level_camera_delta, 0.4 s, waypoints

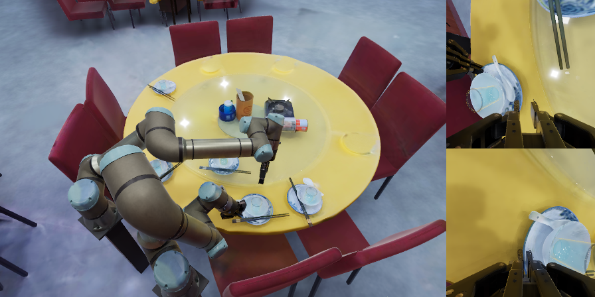R 63 1094 545, 42 89 16, 84 -45 31, 7. L 172 1040 694, -16 87 -47, 27 50 82, 20. Camera 1127, -1 76 65, 100 1 0

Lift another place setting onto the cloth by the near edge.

R500500493500494500493 L505503488500507500501
